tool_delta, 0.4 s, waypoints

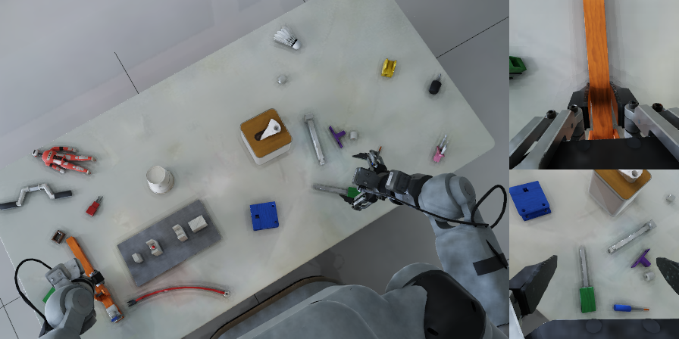R 230 1173 279, -48 81 35, 30 -23 93, 100. L -441 1351 34, -15 97 21, 82 0 57, 20. Camera 1365, 0 97 24, 100 0 0

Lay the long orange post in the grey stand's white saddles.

R500500500 L509525446494501522480
